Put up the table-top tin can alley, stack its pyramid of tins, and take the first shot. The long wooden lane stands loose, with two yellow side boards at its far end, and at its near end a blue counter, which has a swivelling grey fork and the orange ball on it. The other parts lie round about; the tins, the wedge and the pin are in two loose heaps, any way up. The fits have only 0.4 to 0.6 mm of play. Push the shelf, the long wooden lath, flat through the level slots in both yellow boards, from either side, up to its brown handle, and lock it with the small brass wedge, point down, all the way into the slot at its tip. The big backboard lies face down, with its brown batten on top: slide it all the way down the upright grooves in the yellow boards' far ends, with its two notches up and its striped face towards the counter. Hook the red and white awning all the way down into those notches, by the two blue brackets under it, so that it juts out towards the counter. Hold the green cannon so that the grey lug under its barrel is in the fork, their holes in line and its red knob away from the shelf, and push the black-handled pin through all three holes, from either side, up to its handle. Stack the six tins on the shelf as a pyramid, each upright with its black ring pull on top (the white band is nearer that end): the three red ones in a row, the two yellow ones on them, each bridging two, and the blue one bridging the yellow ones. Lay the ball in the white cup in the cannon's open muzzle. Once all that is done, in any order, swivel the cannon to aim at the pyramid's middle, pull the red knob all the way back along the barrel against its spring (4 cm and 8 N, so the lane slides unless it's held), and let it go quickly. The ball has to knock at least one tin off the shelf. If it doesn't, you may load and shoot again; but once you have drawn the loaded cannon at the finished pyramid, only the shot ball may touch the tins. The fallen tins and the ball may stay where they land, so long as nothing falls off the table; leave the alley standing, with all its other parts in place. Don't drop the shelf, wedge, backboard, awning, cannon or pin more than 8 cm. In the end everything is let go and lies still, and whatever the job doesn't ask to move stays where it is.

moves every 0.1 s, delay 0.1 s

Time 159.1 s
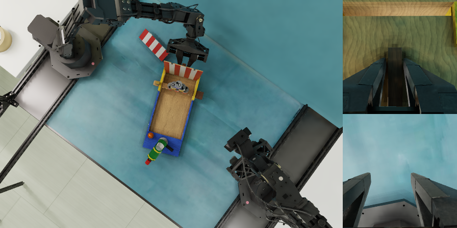C587 R561728230486598515576501565040 L513748306483571432597499475014

L499508501
L500509502
L500507501
L500504502
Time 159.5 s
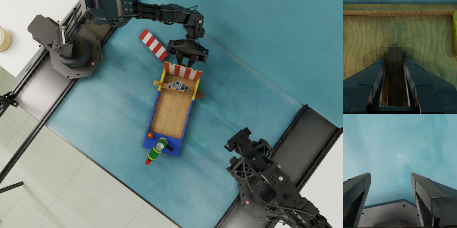C587 R561728230486598515576501565040 L513751306483571432597499475014

L500503502
L500502502
L500501502
L500502501
L500502502
hold
L500502502
L500502502500500500516
L500502502501500500516
L500501501500500500513
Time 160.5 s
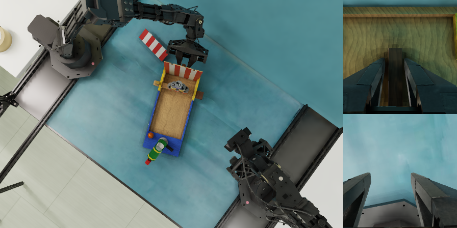C587 R561728230486598515576501565040 L513752306483572433597499474022

L500498500
L500497500
L500498500
L500498500
L501494502
L502491504
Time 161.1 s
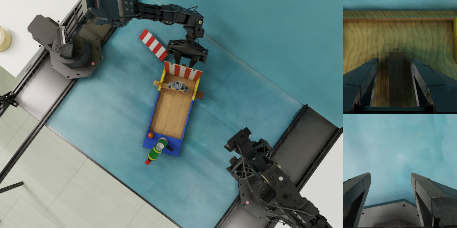C587 R561728230486598515576501565040 L513752307483572433597500475029

L505477511500501498500
L508463518501501495500
L507444518506506482532
L505431514510510469532
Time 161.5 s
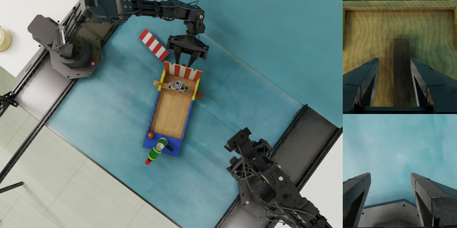C587 R561728230486598515576501565040 L513746310483572433596497472035

L499429510513515462519
L493437508515517461500
L489447510518518462500
L488454510519519463500
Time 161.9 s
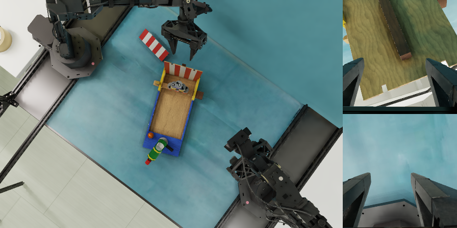C587 R561728230486598515576501565040 L512724315506584446581464453060

L486463512521521466500
L484469512523522468500
L483480514525523471500
L482486516527524472500
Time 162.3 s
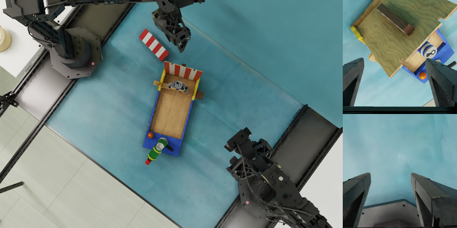C587 R561728230486598515576501565040 L506711320530588463546452425060

L481497517528525476500
L481504517529526479500
L480516518531527484500
L480523517532529487500
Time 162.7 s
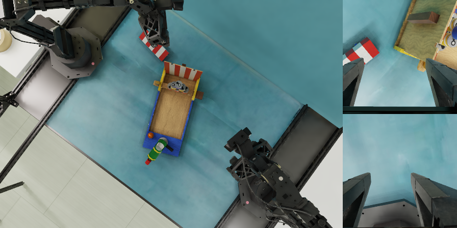C587 R561728230486598515576501565040 L498711327547586481507475404060

L480536517531530492500
L481545516531531496500
L482557515528531503500
L484565512526532507500
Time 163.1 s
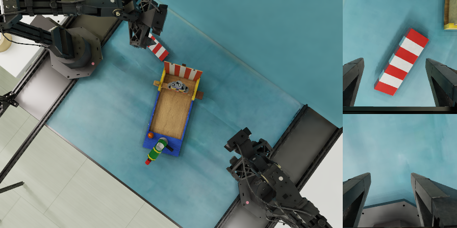C587 R561728230486598515576501565040 L490724334550587496469513406060

L489565508521529511500
L493563504516526512500
L497547502510518510500
L499533500506512507500
